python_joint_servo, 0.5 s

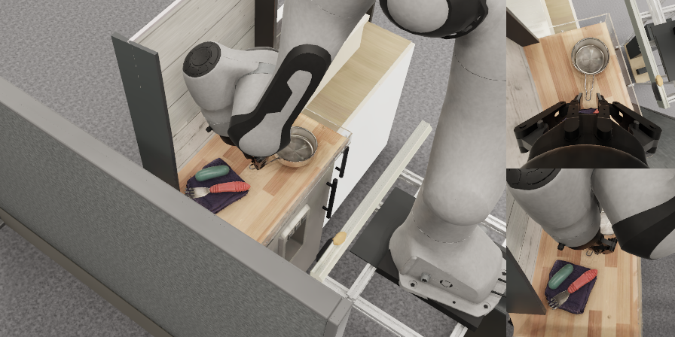R joints 8 8 1 -150 -22 145 91, 382 39 62, -14 -24 -96, -95 31 6, 29. Camera -63 650 1109, 34 -46 -82, -81 -59 0
arm.servo_j([0.148, 0.140, 0.023, -2.614, -0.375, 2.535, 1.590])
arm.gripper.move(0.029)

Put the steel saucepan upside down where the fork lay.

arm.servo_j([0.151, 0.145, 0.022, -2.612, -0.380, 2.545, 1.609])
